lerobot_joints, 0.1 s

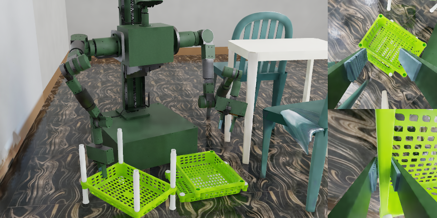R joints -8 70 -63 -103 37 32 11, 296 -387 154, 11 4 -99, 93 36 12, 19. L joints -106 -96 106 -118 -20 117 36, 466 227 348, 18 -39 -91, -91 -42 0, 60. Camera 1907 -905 1111, -83 44 -34, 47 88 0
{"right_j1.pos": -8.2, "right_j2.pos": 70.4, "right_j3.pos": -63.4, "right_j4.pos": -102.9, "right_j5.pos": 37.4, "right_j6.pos": 32.2, "right_j7.pos": 10.6, "right_grip.pos": 23, "left_j1.pos": -106.5, "left_j2.pos": -96.2, "left_j3.pos": 106.2, "left_j4.pos": -118.1, "left_j5.pos": -19.5, "left_j6.pos": 117.0, "left_j7.pos": 36.2, "left_grip.pos": 70}

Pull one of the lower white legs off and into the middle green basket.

{"right_j1.pos": -4.3, "right_j2.pos": 70.0, "right_j3.pos": -64.0, "right_j4.pos": -106.3, "right_j5.pos": 38.5, "right_j6.pos": 32.7, "right_j7.pos": 10.4, "right_grip.pos": 0, "left_j1.pos": -106.5, "left_j2.pos": -96.2, "left_j3.pos": 106.2, "left_j4.pos": -118.1, "left_j5.pos": -19.5, "left_j6.pos": 117.0, "left_j7.pos": 36.2, "left_grip.pos": 70}
